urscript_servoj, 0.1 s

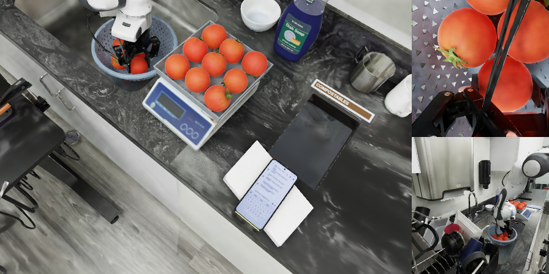R joints 2 56 -20 -110 30 151 71, 491 -208 -111, -17 -1 -99, 91 -38 -15, 60. Camera 135 -717 672, 35 22 -91, 63 -78 6
servoj([0.0306, 0.9790, -0.3525, -1.9230, 0.5226, 2.6391, 1.2470])
rq_move(83)

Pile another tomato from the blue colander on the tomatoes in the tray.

servoj([0.0884, 0.8385, -0.4382, -1.9826, 0.4821, 2.5437, 1.2434])
rq_move(199)
